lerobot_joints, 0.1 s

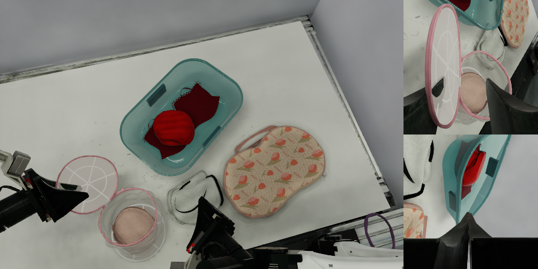R joints 79 76 45 -15 37 -67, 189 -17 164, 71 42 -57, 39 44 81, 0. L joints 20 87 58 -51 67 33, 287 259 164, 40 -83 -40, -52 -56 65, 53. Camera 141 -3 792, 32 -8 -94, -25 -97 0
{"right_j1.pos": 79.4, "right_j2.pos": 75.5, "right_j3.pos": 44.9, "right_j4.pos": -15.4, "right_j5.pos": 37.4, "right_j6.pos": -67.4, "right_grip.pos": 0, "left_j1.pos": 20.2, "left_j2.pos": 87.4, "left_j3.pos": 58.3, "left_j4.pos": -50.8, "left_j5.pos": 66.8, "left_j6.pos": 33.2, "left_grip.pos": 58}

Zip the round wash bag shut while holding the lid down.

{"right_j1.pos": 79.4, "right_j2.pos": 75.5, "right_j3.pos": 44.9, "right_j4.pos": -15.4, "right_j5.pos": 37.4, "right_j6.pos": -67.4, "right_grip.pos": 0, "left_j1.pos": 13.2, "left_j2.pos": 79.0, "left_j3.pos": 61.0, "left_j4.pos": -52.7, "left_j5.pos": 53.0, "left_j6.pos": 35.5, "left_grip.pos": 57}
